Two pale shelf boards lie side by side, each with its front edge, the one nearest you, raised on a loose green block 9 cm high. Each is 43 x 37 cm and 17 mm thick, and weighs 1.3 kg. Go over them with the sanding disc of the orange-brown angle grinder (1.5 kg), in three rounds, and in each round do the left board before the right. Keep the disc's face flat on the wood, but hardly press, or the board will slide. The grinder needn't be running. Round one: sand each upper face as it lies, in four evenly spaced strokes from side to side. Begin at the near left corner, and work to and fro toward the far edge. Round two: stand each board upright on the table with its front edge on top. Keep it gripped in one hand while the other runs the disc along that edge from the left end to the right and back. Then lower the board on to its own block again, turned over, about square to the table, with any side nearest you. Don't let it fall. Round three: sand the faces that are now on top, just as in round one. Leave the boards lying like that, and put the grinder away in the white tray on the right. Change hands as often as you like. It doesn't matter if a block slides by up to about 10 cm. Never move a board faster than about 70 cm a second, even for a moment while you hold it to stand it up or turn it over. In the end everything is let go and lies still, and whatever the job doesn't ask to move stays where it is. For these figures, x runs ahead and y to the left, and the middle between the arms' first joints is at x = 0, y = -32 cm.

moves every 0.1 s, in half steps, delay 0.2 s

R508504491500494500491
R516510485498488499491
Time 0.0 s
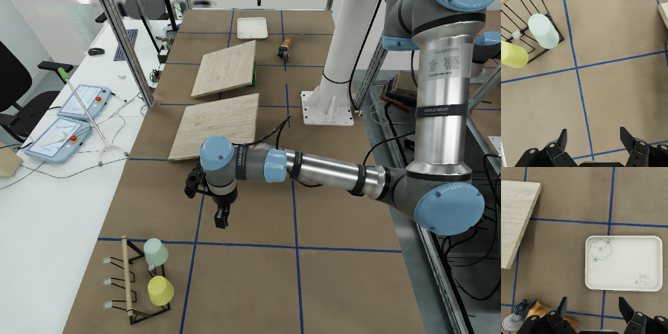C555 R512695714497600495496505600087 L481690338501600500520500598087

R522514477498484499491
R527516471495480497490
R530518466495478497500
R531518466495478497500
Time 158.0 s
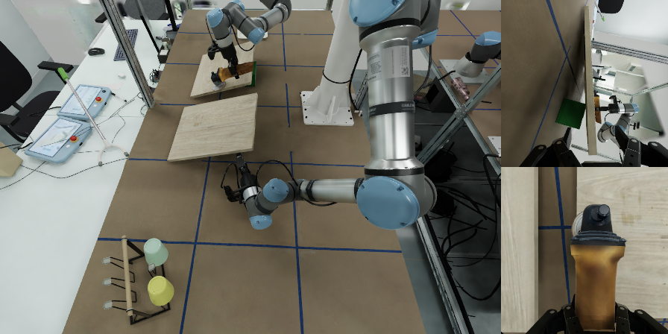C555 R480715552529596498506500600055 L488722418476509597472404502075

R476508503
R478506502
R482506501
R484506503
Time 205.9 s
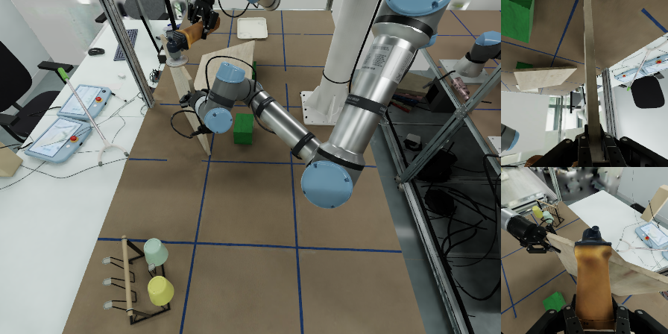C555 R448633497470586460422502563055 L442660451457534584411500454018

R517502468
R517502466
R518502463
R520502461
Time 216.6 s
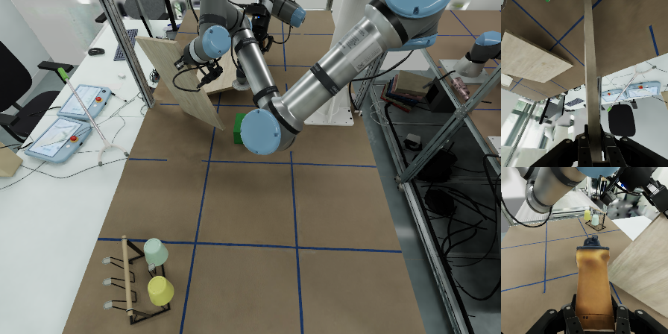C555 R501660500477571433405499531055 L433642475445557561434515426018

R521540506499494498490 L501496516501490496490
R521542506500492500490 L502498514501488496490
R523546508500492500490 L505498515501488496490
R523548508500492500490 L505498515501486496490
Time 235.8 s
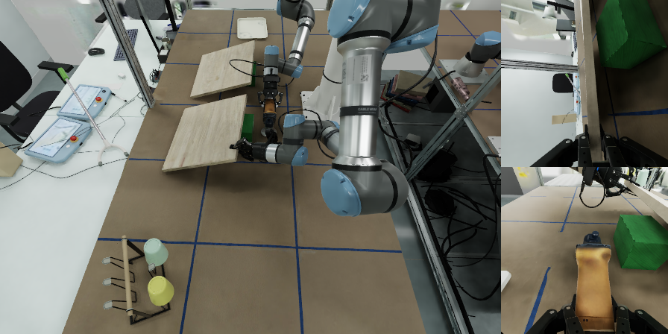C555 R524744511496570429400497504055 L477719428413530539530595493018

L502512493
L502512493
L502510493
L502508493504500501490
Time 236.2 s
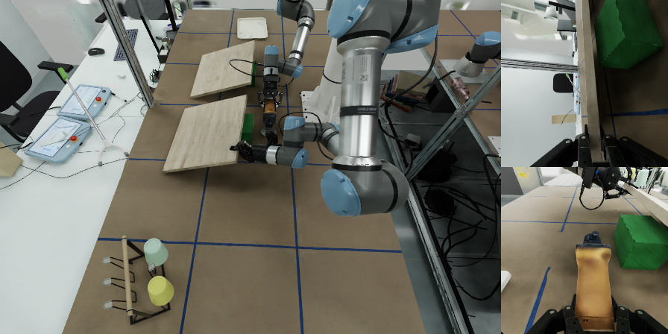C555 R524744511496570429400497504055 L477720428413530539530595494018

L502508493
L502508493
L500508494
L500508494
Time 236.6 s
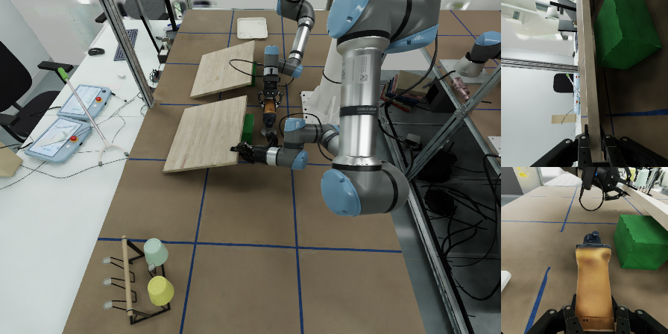C555 R524744511496570429400497504055 L477721427413529540530595495019

L500508494
L501508496502500501490
L501508496
L501508496
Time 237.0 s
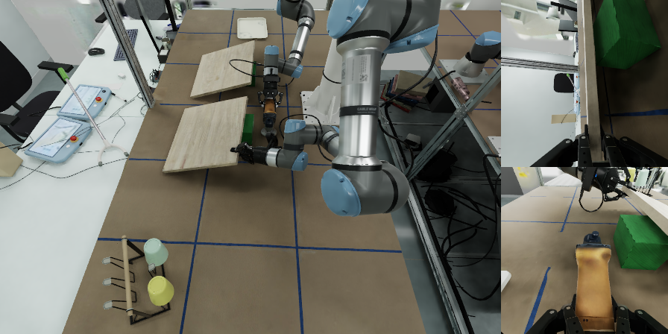C555 R524744511496570429400497504055 L477722427413529540529595496019

L501508496
L501506496
L501504496
L501502496
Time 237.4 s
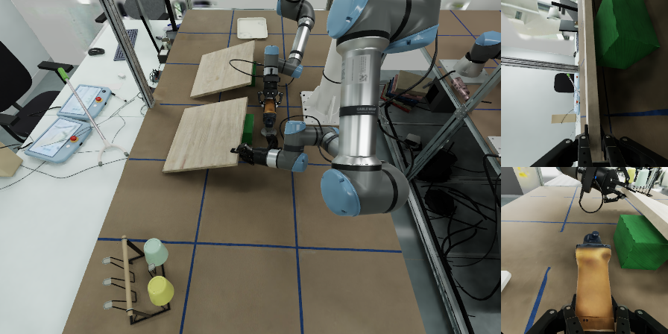C555 R524744511496570429400497504055 L478723427413528540529596497019

L501500496
hold
hold
hold
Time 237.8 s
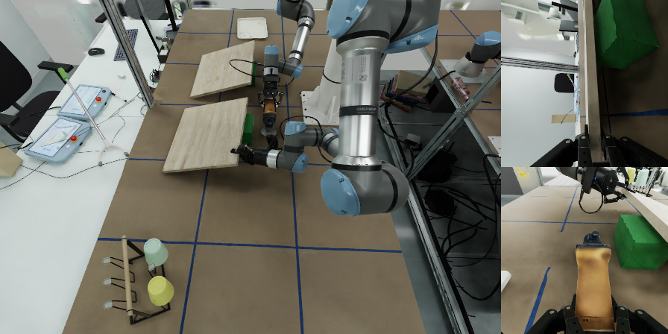C555 R524744511496570429400498504055 L478724427413528540529596497019

hold
hold
hold
hold
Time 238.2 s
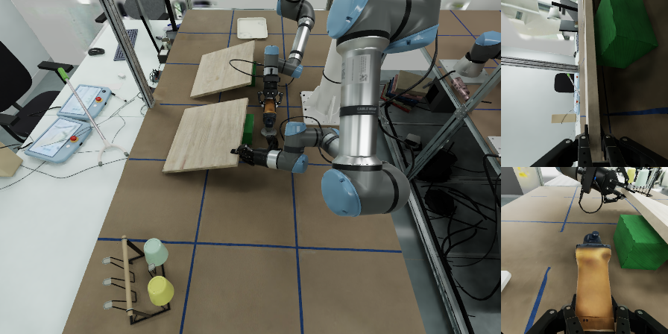C555 R524744511496570429400498504055 L478724426413528540529596497018

hold
R500500500500500500520 L499500502502500499530
R500500500500500500520 L499500502502500499530
R500500500500500500520 L499500502502500499530
R500500500500500500520 L501500502502500499530
R500500500500500500519 L501500502502500499520
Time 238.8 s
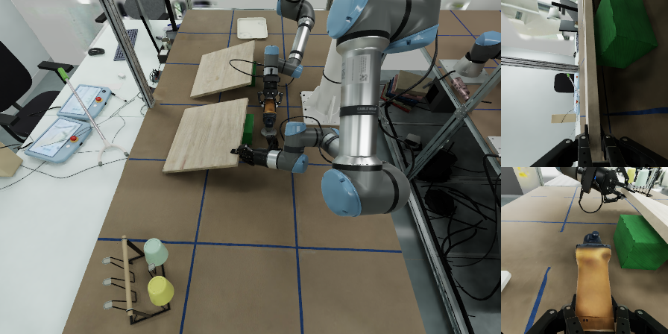C555 R524744511496570429400498504055 L478724426413528540529596497028

R500502500500500500505
hold
hold
hold
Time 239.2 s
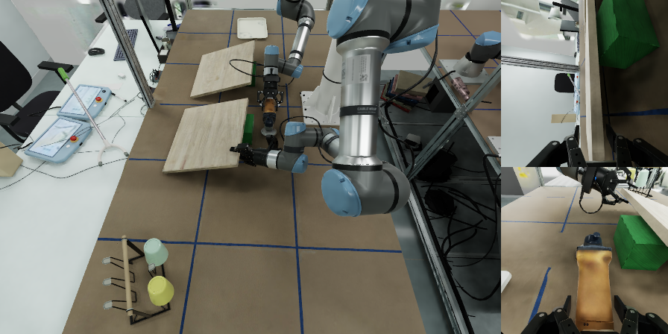C555 R524744511496570428400498504075 L478723427413528540529596498048

R499504502
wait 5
R499488504 L508496493
R501478510 L520494490499502498500
R502466514 L529490485
R502460520 L536488481499504496500
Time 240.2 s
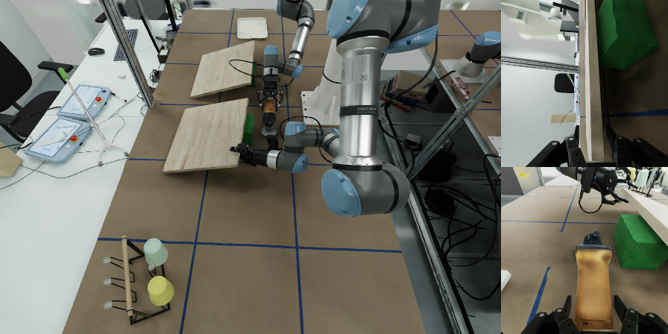C555 R523743511496570428400498504075 L478724427413528541530596498048

R501466516 L530488483
R501436531501502502500 L557468473500506492500
R501404546501504504500 L580450461499510490500
R501404546 L575448465502508491500
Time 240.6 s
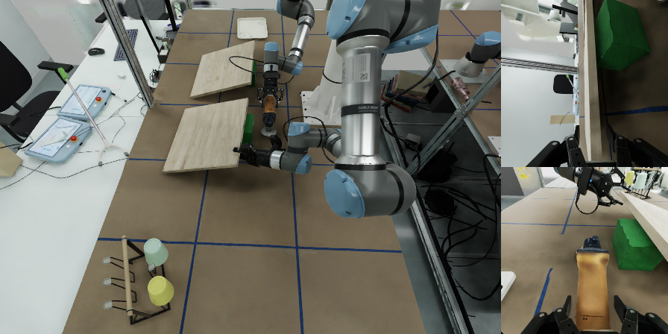C555 R524739513496570428400497504075 L482722425414529542531595497048

R500410542 L562452471504506493500
R500426534 L542458479507502496500
R498440528501502502500 L527466486508500500500
R499448523 L519470488511498501500
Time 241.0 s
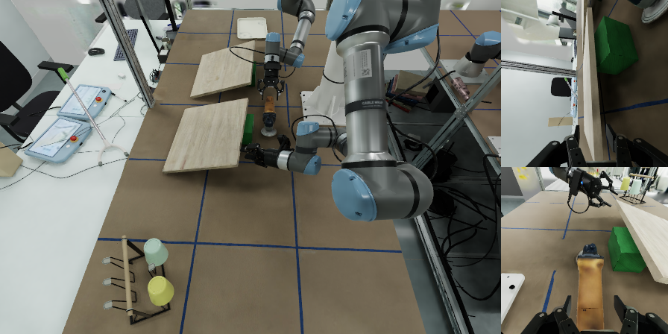C555 R524728518494570429400496505075 L491716421417532545534594496048

R498450521501502502500 L516472489511496501500
R500452521 L516472491511496501500
R500454521501502502500 L514472492511496501500
R498454521 L512474492511496501500
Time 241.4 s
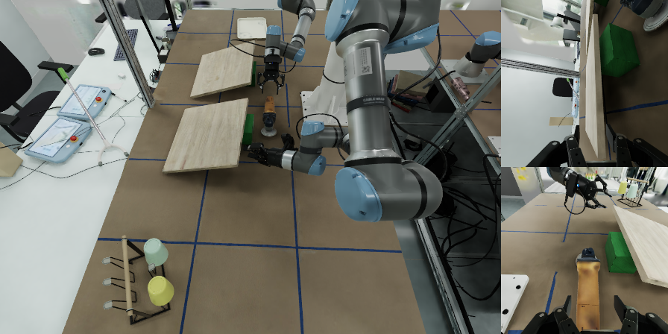C555 R523722521493570429400495506075 L493713420416530545534594501048

R498454521499502502500 L508476493513494502500
R498454521 L507478494513494502500
R498454521499502504500 L505480494515492502500
R498454521 L505480494515492502500
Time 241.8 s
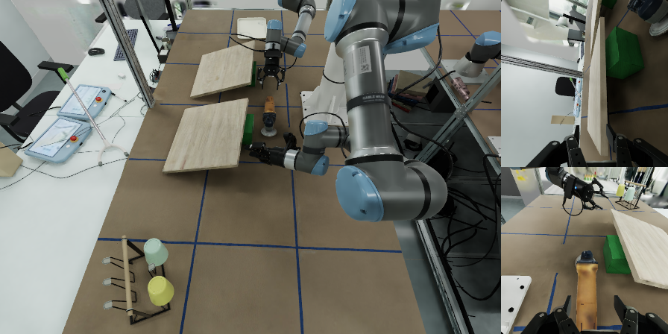C555 R523716524492570429400495507075 L495710419415527545533594507048

R498454521 L505482494515492502500
R496454522501504502500 L503482495516492504500
R496454520 L503482495514492504500
R495456525 L503482495514492504500
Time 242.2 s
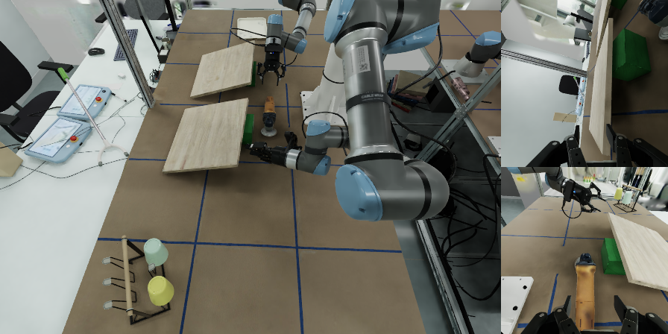C555 R523711526490569429400493507075 L495708419414524544533594513048

R494458529501504502500 L503480497513492502500
R495462533 L501480498515490502500
R496464535501504504500 L501480498515490502500
R494464535 L501480496515490502500
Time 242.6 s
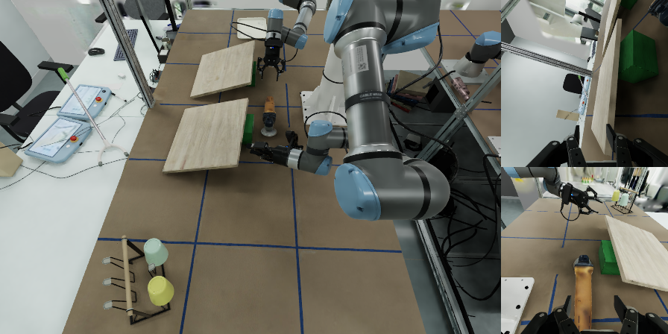C555 R522706529489570429401493509075 L496706418412520543531593519048

R494464535 L501480496515490502500
R492464536501502504500 L501482496515490502500
R494466535 L501482496515490502500
R495472539499502504500 L501482498513490502500
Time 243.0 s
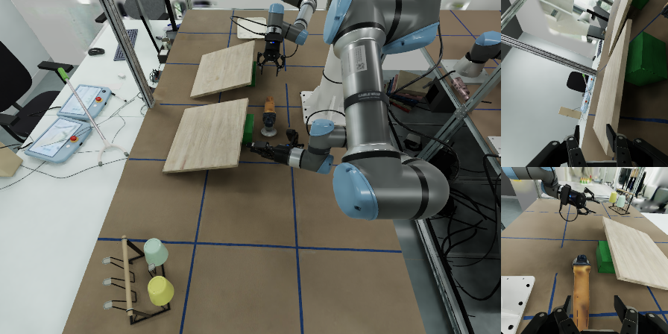C555 R521702533487570429401492510075 L496704418410517540529592526048

R494476542 L499482498513490502500
R493482546499504502500 L499482498513490502500
R491484547 L499482498513490502500
R492486548501504502500 L499482498515490502500
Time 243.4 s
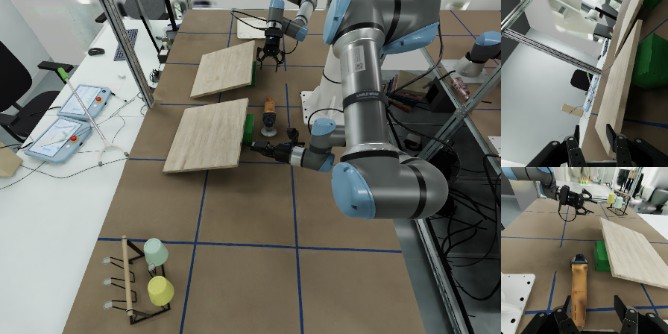C555 R521698538486569429401490511075 L496702418408514538527591532048

R492486548501504504500 L499482498515490502500
R493486548 L499482498515490502500
R493486546 L499482498515490500500
R491490547502506506500 L499480498515490502500
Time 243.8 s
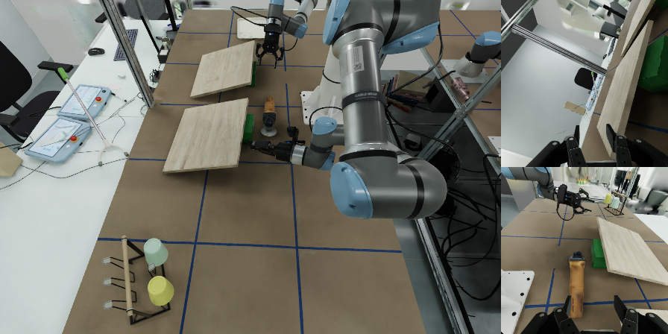C555 R520697544484569430401489512075 L496700418407511534525588539048

R492492548504506505500 L500480500515488502500
R492496548506508507500 L501478502517486501500
R490498551509510508500 L501478502517486501500
R490500551509510508500 L501478504519486501500
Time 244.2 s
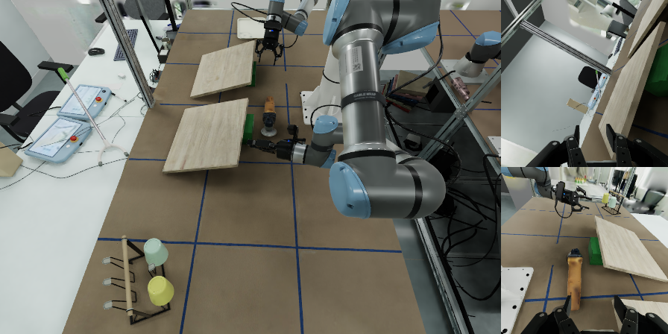C555 R519696549481570431402487514075 L496698418405509531523586545048

R492500548509510508500 L501478504519486501500
R492500548516512510500 L500474506523482499513
R492500548521514515500 L501472510525478501513
R490502549528516517500 L502468512529474500513
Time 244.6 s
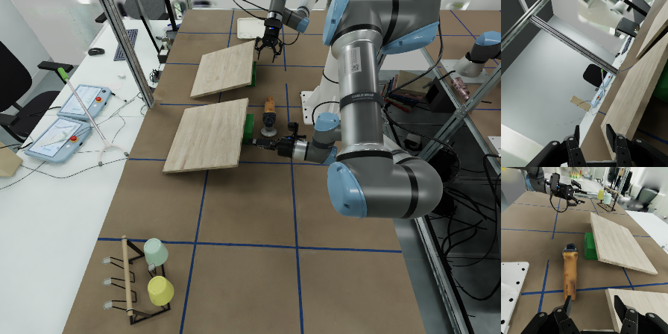C555 R517696555476571434403483518075 L496695418404507526520583552048

R493500538523514514500 L503474510523480501513
R493502540525514515500 L504474513525478501514
R494500542528512517500 L505476517527476500513
R493500546533512519500 L504476522529474500513
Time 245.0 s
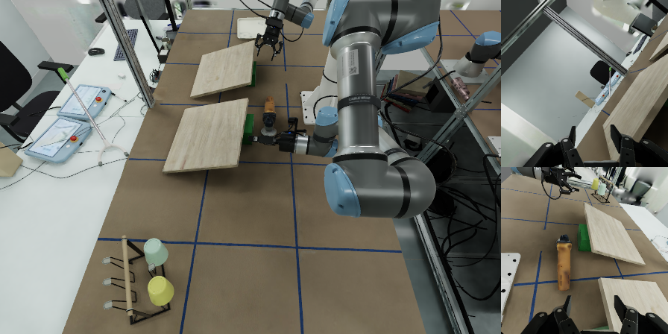C555 R516696560467576444405476522075 L496692420402504518514577563061

R493500548535512521500 L506478525531470499521
R492500550539512524500 L506480527531468499510
R492500550539510524500 L509482529531468499509
R492500550539508524500 L509486531531466499509
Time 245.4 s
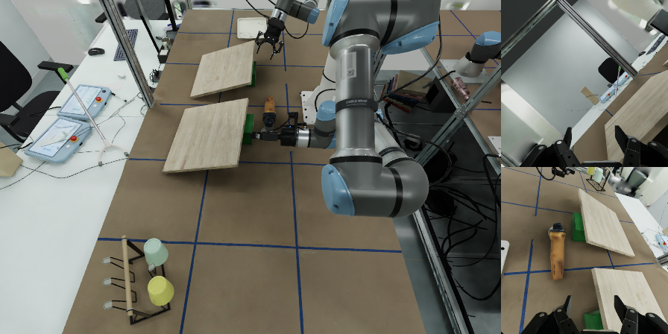C555 R515696565459580456409465523075 L497689422400503507507569572074

R493500552539506526500 L510488533534466500500
R492500548539504524500 L509492531532468501500
R492498548539502526500 L510494533532466501500
R492498548539502526500 L510498533532466501500
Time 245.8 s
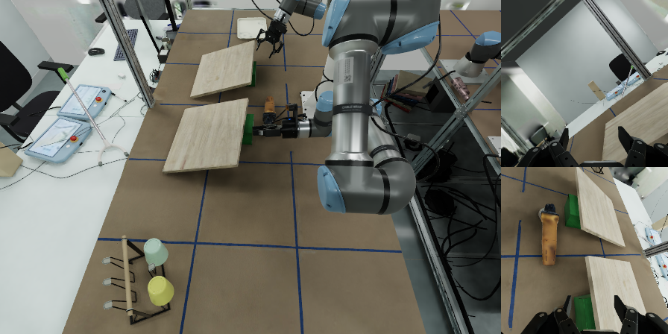C555 R514697571449581471414453519075 L498687426400503494497558581083

R493498546537500525500 L507498529529466500500
R491496547537498526500 L507500531531464499500
R491496547540496528500 L507502531532464501500
R492496544537496526500 L507504529529466500500
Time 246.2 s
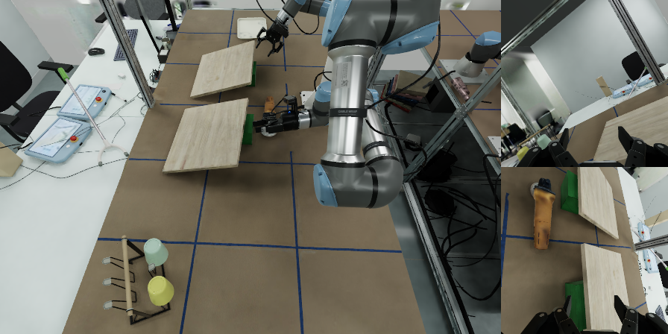C555 R513697577441579484420442511075 L499687430402504480485548587083

R492498544538494528500 L509504531530466502500
R492498544538494528500 L509504531530464502500
R494498542535494527500 L509504529529466500500
R493498540535492525500 L508506527527466500500
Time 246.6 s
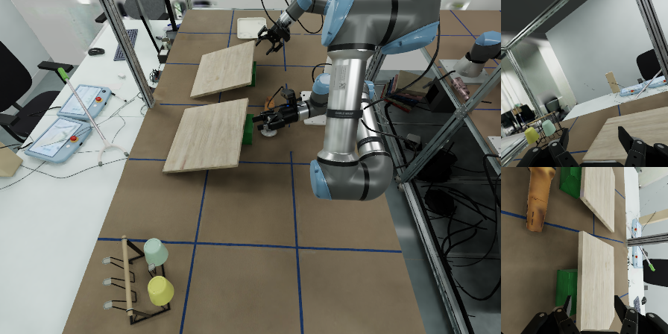C555 R511697583431572496428431498075 L501688434406508466471535589083

R494496537532492524500 L507506525527470500500
R494498535530492522500 L507506525525472501500
R495498533527492521500 L505504524523474499500
R494500529525492520500 L504504522521476500500
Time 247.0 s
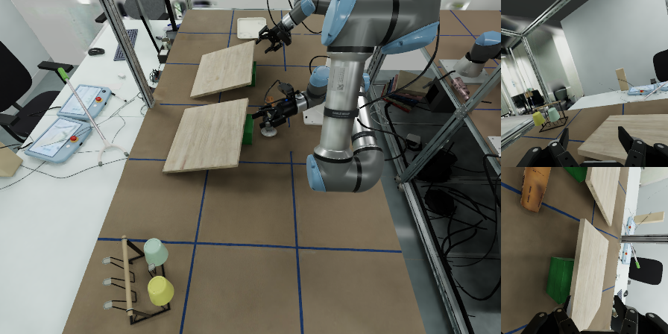C555 R511696587425566502434425488075 L502688437411512456461527588083

R495500526522492518500 L504504520519478501500
R497500524520492517500 L505504517517480501500
R498500521519494515500 L505504515516480499500
R498500520517494514500 L504502513515482500500
